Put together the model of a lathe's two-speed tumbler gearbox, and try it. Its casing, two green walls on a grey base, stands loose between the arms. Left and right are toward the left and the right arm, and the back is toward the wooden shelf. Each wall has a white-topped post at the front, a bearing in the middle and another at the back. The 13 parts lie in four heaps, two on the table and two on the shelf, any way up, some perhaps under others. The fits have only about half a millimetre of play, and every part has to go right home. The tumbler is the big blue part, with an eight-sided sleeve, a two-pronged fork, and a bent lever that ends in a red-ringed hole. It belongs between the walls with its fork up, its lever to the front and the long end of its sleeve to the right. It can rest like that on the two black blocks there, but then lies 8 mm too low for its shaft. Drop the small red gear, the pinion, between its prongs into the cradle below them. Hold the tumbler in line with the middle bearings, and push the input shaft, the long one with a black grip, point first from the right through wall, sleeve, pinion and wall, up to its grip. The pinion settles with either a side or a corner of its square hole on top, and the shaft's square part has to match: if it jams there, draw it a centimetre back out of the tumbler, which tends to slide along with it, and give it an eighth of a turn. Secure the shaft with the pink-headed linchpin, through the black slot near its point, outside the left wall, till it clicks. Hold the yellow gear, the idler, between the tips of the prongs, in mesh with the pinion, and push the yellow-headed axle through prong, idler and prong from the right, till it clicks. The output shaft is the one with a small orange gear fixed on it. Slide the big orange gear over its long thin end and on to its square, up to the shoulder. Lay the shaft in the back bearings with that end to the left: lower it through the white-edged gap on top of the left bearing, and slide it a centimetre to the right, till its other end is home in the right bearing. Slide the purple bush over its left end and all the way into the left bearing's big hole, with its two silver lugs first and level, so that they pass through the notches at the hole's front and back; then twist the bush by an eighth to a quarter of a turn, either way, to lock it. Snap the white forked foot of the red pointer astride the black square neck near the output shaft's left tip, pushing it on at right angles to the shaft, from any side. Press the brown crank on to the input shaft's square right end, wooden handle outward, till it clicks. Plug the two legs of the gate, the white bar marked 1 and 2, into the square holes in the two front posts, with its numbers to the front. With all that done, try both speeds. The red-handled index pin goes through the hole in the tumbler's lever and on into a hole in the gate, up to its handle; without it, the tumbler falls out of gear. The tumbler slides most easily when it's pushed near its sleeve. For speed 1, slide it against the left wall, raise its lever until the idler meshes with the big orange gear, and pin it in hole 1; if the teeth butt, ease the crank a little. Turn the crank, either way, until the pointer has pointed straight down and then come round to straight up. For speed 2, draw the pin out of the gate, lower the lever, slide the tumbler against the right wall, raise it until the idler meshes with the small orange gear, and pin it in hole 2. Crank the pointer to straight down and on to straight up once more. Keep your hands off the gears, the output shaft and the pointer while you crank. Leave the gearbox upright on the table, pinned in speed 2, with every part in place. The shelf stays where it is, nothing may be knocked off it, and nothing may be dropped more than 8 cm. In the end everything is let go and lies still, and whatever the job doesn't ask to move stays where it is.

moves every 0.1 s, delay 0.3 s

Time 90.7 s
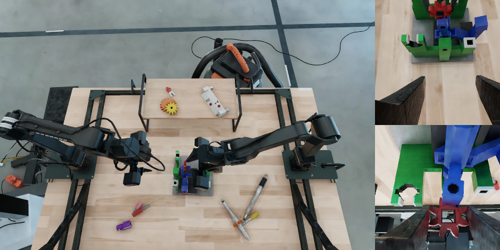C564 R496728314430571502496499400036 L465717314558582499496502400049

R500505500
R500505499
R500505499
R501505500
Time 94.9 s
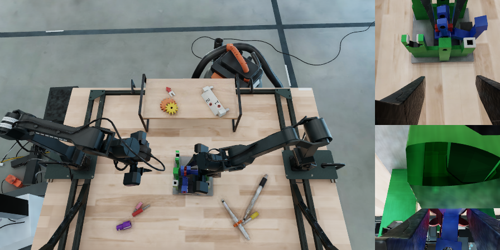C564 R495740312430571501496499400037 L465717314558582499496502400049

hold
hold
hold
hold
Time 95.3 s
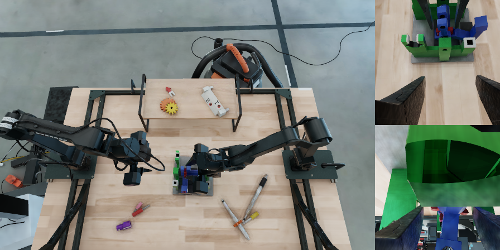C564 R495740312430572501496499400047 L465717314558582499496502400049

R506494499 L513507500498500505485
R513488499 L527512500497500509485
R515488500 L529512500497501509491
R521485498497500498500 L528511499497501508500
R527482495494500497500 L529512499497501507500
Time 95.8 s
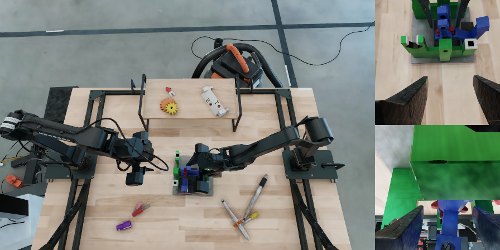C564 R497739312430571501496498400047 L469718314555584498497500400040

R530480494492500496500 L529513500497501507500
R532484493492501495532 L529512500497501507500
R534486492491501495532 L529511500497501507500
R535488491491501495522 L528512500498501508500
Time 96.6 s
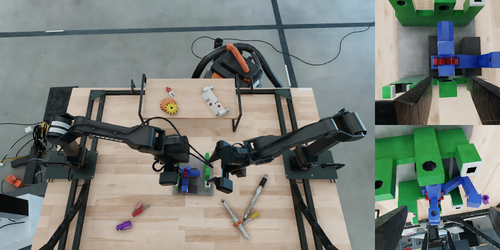C564 R518726308437577491493482402079 L491729314535593491495492400035

R525496493495501495500 L519507500498500506500
R525497494495501495500 L507503500
R531497493494502495500
R537498491493502494500
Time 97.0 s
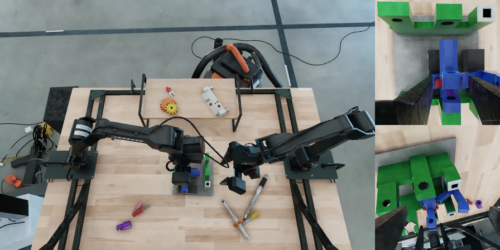C564 R529723305441580485490474404079 L499733314526596488496488401035

R525500494495502495500
R510500497484519494500
R502500499473538491500
R501500500466548488500
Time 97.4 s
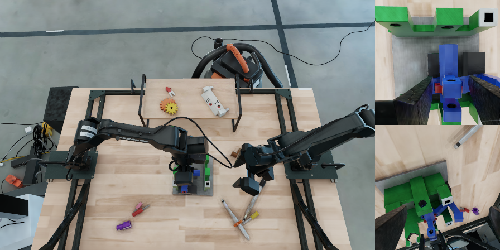C564 R541722303447582481485468406079 L500733314525596487496488401035

R500500500467547489500
R500500500467547489500
R500500500467547489500
R500500500467547489500
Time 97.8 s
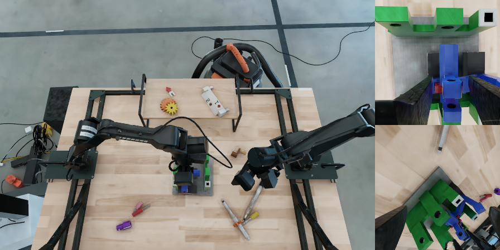C564 R542721302446582479440445441079 L500733314525596487496488401035

R500501500466547488500
R500501500466547489500
R501501500466548489500
R516501496478529490500
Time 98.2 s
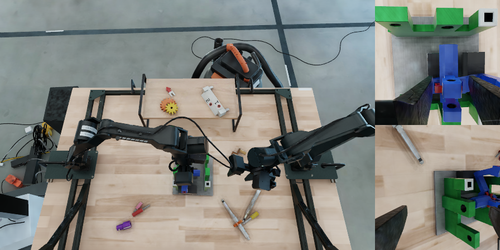C564 R542721302444581480418450527079 L500733314525596487496488401035

R530500493489511491500
R533501493495501493500
R533502492494502493500
R533503492494503493500
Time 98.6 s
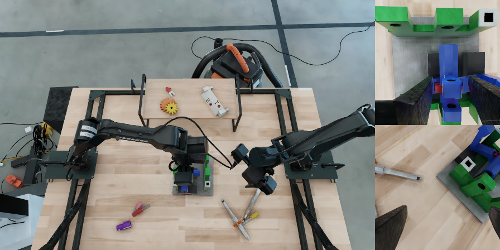C564 R547721301447582480435475572079 L500733314525596487496488401035

R531503492495503493500
R519502495497502496500
R515501496498501497500
R515502497498501496500
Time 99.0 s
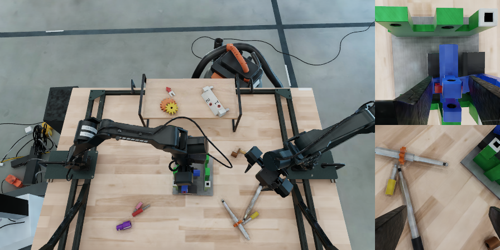C564 R558722299453585476436486576079 L500733314525596487496488401035

R516503497498502495500
R512503498498502496500
R510502498498501497500
R508502498
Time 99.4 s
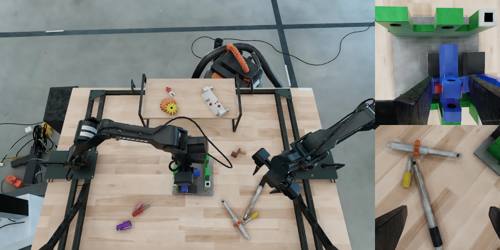C564 R566722297457587474438493578079 L500733314525596487496488401035

R507501498499501499500
R506502499499501498500
R505501500
R505501499499501499500
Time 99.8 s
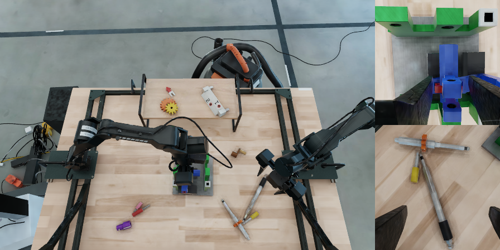C564 R569723296459587472438496578079 L500733314525596487496488401035

R505501499
R504501499499500499500
R502501500
hold
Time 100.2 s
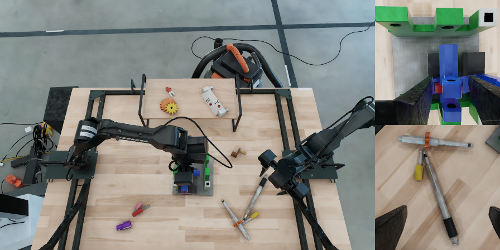C564 R571723295460587472439498580079 L500733314525596487496488401035

hold
hold
hold
R503514506502494499461 L503513497
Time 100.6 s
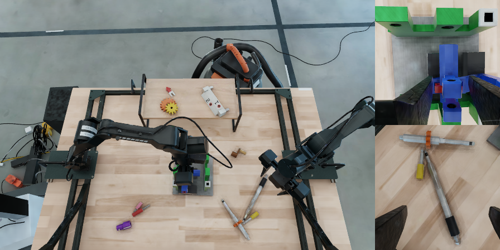C564 R571723296461588472440499580079 L500733314525596487496488401035

R505527512503489497461 L506526496499500499500
R505525512503489497472 L505525495
R505524512503490498492 L503517497
R506529513503489498500 L503512498
R506530514503489498500 L503511498
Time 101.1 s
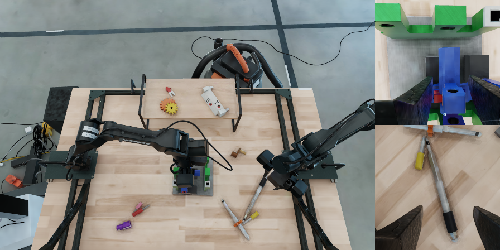C564 R573730298466589470432499574045 L502739312526596486495487401035

R505525512502489498500 L501509498
R504521510502491498500 L501505499
R503518508502492498500 L501503500
R503514506502494499500 L500503500
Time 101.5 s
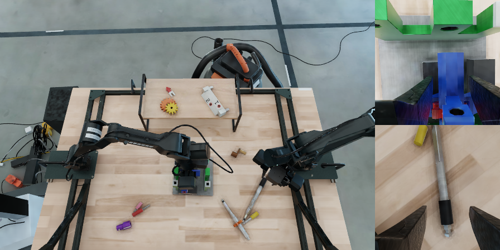C564 R575740303473591469422498563041 L503744312526596486495487401035

R503512505501495499500 L500503500
R502508503501497499500
R501503502 L500502499500500501477
L500502499500500501477
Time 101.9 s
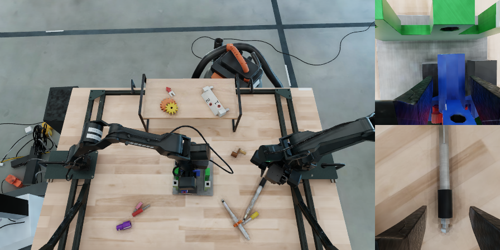C564 R576746306478592468417499555041 L503745312526596486495487401035

L500501500500500500485
L500501500500500500488
L500501500500500500488
L500501500500500500488
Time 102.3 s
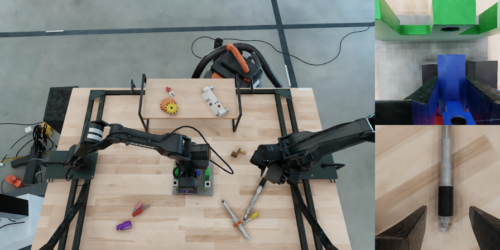C564 R577748307479592468416499554041 L503745311526596486495487401024

L499498501501500500490
L497496501502500500490
L498495500
L497496501503500500490
L497496501505499500490
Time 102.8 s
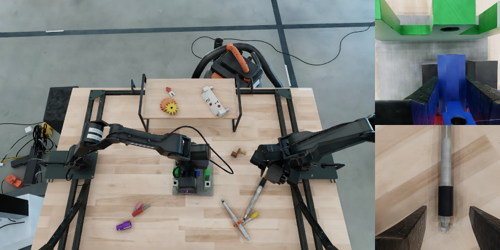C564 R577748307479592468416499554041 L503745312526596486495487401024

L496496502506499500490
L496497501505499499490
L498498501
hold
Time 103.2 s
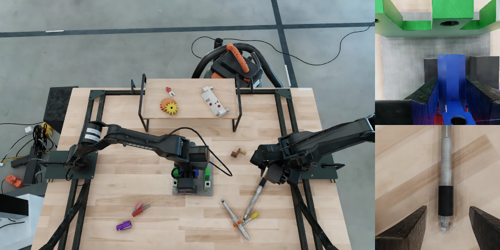C564 R577748307479592468416499554041 L501744312525597493496494400024

hold
hold
hold
hold
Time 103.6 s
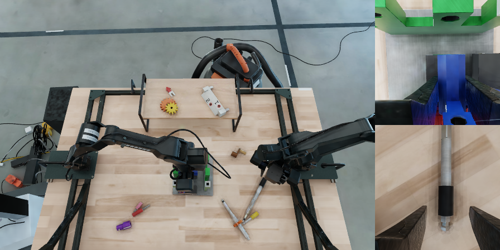C564 R577748307479592468416499554041 L501744312526597495496496400024

hold
R496514495 L501498500
R493528492501500499500 L501498500500501499490
R495523494 L501498500
R498516496
R498515495
R498513496
R498508498
